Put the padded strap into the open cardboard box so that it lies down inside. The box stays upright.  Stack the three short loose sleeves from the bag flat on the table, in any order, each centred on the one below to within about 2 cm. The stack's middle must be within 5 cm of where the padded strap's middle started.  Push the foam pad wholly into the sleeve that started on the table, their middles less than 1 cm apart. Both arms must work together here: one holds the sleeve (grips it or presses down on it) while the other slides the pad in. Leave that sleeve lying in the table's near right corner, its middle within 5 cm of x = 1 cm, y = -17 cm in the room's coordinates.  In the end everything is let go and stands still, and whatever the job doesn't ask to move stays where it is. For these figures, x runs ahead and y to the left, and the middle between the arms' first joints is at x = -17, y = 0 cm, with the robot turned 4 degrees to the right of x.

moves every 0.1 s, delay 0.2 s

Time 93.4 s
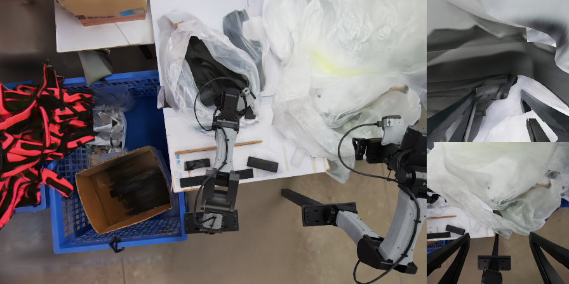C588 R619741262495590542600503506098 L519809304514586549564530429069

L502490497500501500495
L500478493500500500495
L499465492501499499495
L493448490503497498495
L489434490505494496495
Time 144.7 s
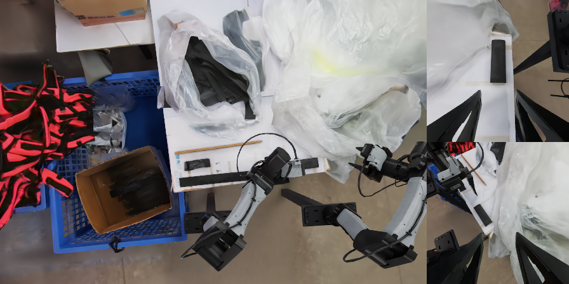C588 R617764248440574530545501589054 L568796239560579508516498401056

L490484502502503498500
L493485502502503498500
L495484504503502497500
L497482506503502497500
L496482506503501497500
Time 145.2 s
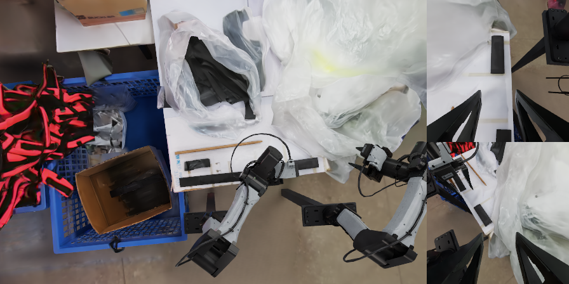C588 R617764248440574530545501589054 L562794238560580506514497401056

L496482506503501497500
L497483506503501497500
L500485506503502497500
L501487506503502497500
L501488505503501497500
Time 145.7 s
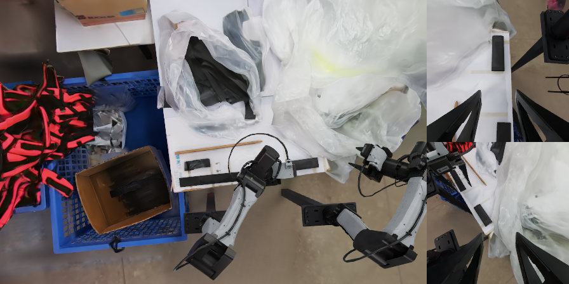C588 R617764248440574530545501589054 L560791238560580507514497401056

L501489505503501497500
L501489505502501497500
L502491504502501498500
L502494502
L501498500
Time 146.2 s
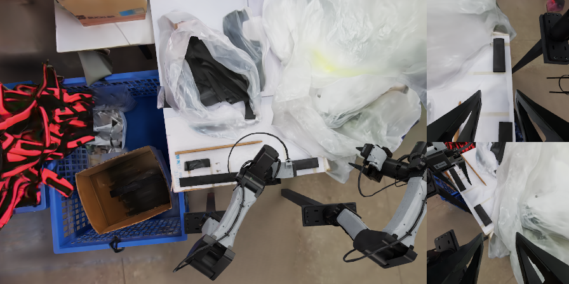C588 R617764248440574530545501589054 L561789239562578508514499401056

L500499500
hold
hold
hold
hold
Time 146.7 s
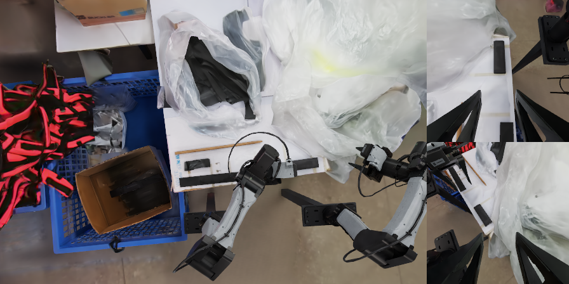C588 R617764248440574530545501589054 L561788239562578508513499401056

hold
hold
hold
hold
hold
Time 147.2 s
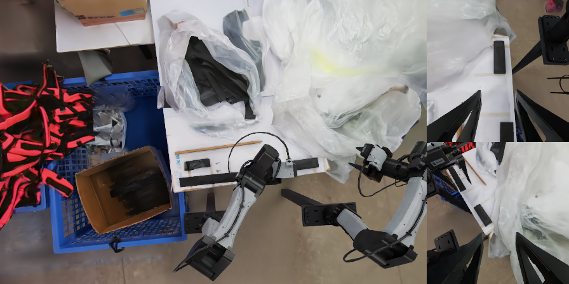C588 R617764248440574530545501589054 L561788239562578508513499401056

hold
hold
hold
hold
hold
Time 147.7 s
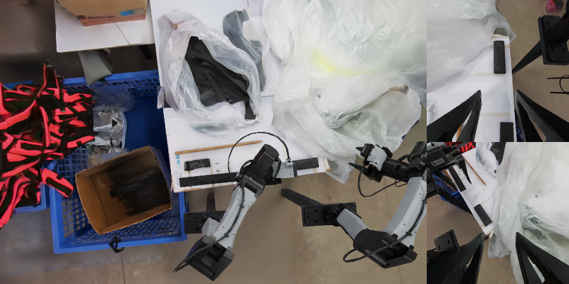C588 R617764248440574530545501589054 L561788239562578508513499401056

done
